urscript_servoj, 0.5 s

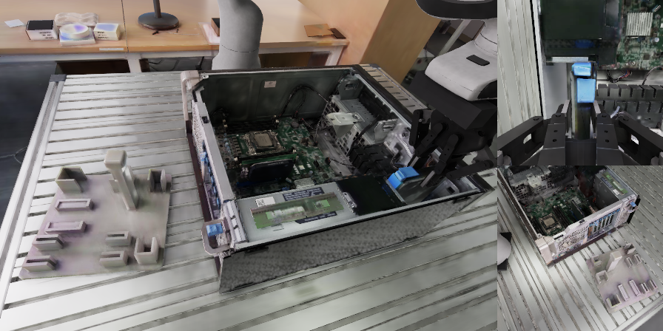R joints 2 10 44 -130 -9 142 69, 382 394 183, 4 7 -100, -88 -47 -7, 24. Camera 713 127 466, -67 -4 -74, -19 97 12
servoj([0.0333, 0.1744, 0.7640, -2.2731, -0.1639, 2.4717, 1.2081])
rq_move(184)

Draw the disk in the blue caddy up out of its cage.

servoj([0.0114, -0.0466, 0.7823, -2.1421, 0.0401, 2.1770, 1.0800])
rq_move(255)
